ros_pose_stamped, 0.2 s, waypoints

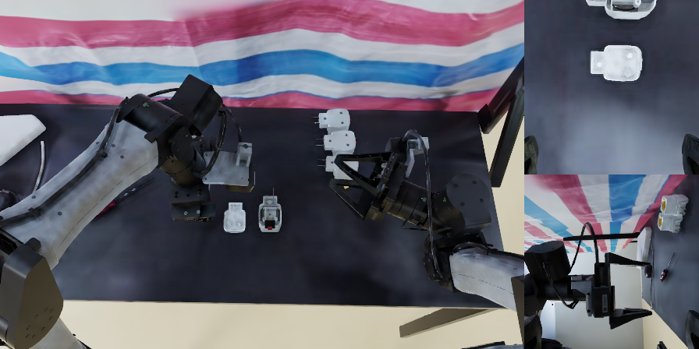R 302 -112 182, 42 91 0, -1 0 -100, 89. L 294 109 121, -1 -19 -98, -100 -4 1, 90. Camera 1 -8 877, 39 3 -92, 2 -100 -2
right_pose: {position: {x: 0.3025, y: -0.1119, z: 0.1821}, orientation: {x: -0.691, y: 0.156, z: -0.148, w: 0.690}}
right_gripper: {position: 0.0893}
left_pose: {position: {x: 0.2945, y: 0.1091, z: 0.1210}, orientation: {x: 0.719, y: -0.689, z: 0.063, w: 0.070}}
left_gripper: {position: 0.0902}

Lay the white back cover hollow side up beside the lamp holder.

right_pose: {position: {x: 0.3025, y: -0.1119, z: 0.1819}, orientation: {x: -0.691, y: 0.157, z: -0.148, w: 0.690}}
right_gripper: {position: 0.0896}
left_pose: {position: {x: 0.2853, y: 0.1153, z: 0.1335}, orientation: {x: 0.701, y: -0.702, z: 0.083, w: 0.094}}
left_gripper: {position: 0.0904}
